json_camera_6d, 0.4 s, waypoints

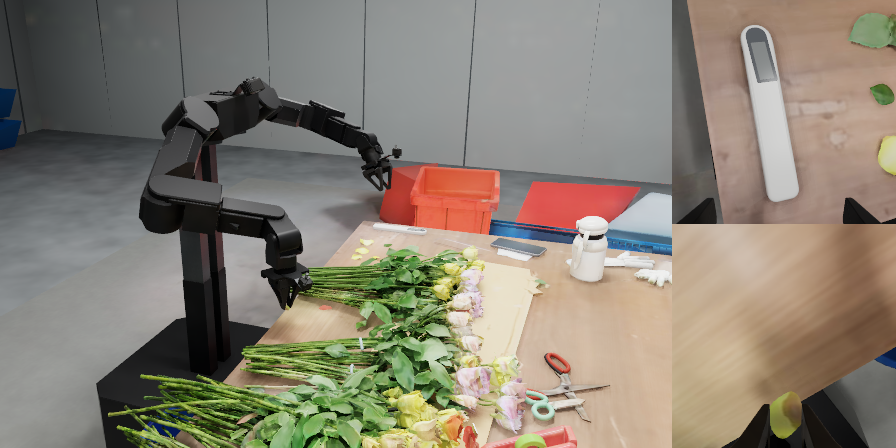R -122 196 1593, 0 94 34, -82 20 -54, 15. L 165 -127 2220, 36 93 -6, -49 13 -86, 59. Camera 788, 0 -94 -34
{"right": {"position": [-0.122, 0.196, 1.593], "rotation": [0.574, 0.274, -0.771, -0.819, 0.195, -0.540], "gripper": 0.015}, "left": {"position": [0.165, -0.127, 2.220], "rotation": [0.793, -0.340, -0.506, -0.492, 0.131, -0.860], "gripper": 0.059}}

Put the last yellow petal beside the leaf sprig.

{"right": {"position": [-0.065, 0.113, 1.681], "rotation": [0.780, 0.167, -0.604, -0.624, 0.286, -0.727], "gripper": 0.012}, "left": {"position": [0.165, -0.127, 2.219], "rotation": [0.793, -0.340, -0.506, -0.492, 0.131, -0.860], "gripper": 0.060}}
